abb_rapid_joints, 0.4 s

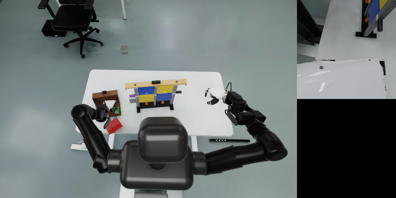R joints 160 -61 -88 102 -47 8 4, 400 -324 278, -3 50 -87, 98 18 7, 38, tips -54 108 197, -55 181 186, -64 128 153, -84 130 144, -104 131 134. L joints -94 35 64 -91 31 33 5, 426 306 40, 6 -51 -86, 98 17 -3, 78, tips 39 103 194, 37 201 186, 56 130 159, 76 134 150, 96 137 141. Camera -93 30 1190, 47 2 -88, 3 -100 -1
T_ROB_R: MoveAbsJ [160.2,-61.5,-88.5,102.4,-46.7,7.5,4.1], vmax, fine, tool0;
T_ROB_R: g_MoveTo 37.8;
T_ROB_R: Set_thumb [-53.6,108.2,196.7];
T_ROB_R: Set_index [-55.0,181.3,186.2];
T_ROB_R: Set_middle [-63.5,128.3,152.6];
T_ROB_R: Set_ring [-84.0,130.5,144.3];
T_ROB_R: Set_little [-103.5,130.9,133.9];
T_ROB_L: MoveAbsJ [-93.5,34.5,63.9,-91.1,30.9,33.5,5.2], vmax, fine, tool0;
T_ROB_L: g_MoveTo 78.3;
T_ROB_L: Set_thumb [38.6,102.8,194.2];
T_ROB_L: Set_index [37.1,200.6,186.0];
T_ROB_L: Set_middle [55.6,130.4,159.0];
T_ROB_L: Set_ring [75.7,134.3,150.1];
T_ROB_L: Set_little [95.6,137.5,141.0];

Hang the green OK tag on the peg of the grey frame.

T_ROB_R: g_MoveTo 41.9;
T_ROB_R: Set_thumb [-53.7,109.0,196.7];
T_ROB_R: Set_index [-55.1,180.6,186.3];
T_ROB_L: MoveAbsJ [-89.6,32.9,62.7,-88.0,30.4,34.6,4.6], vmax, fine, tool0;
T_ROB_L: g_MoveTo 82.7;
T_ROB_L: Set_thumb [38.6,102.9,194.2];
T_ROB_L: Set_index [37.2,200.5,186.1];
